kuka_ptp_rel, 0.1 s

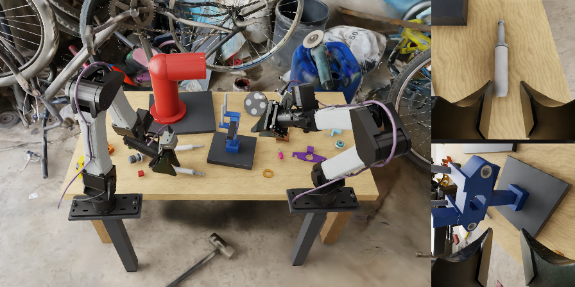R joints 17 65 21 4 -30 34, 229 -152 540, 49 68 -54, 18 -69 -70, 38. L joints -20 106 29 -4 60 77, 169 130 424, -22 -84 -49, -97 24 3, 36. Camera -578 26 1402, 66 -3 -75, -4 -100 0

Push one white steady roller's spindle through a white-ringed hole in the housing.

L: PTP_REL {A1 -0.37, A2 0.40, A3 -0.20, A4 0.43, A5 -0.16, A6 -0.53}
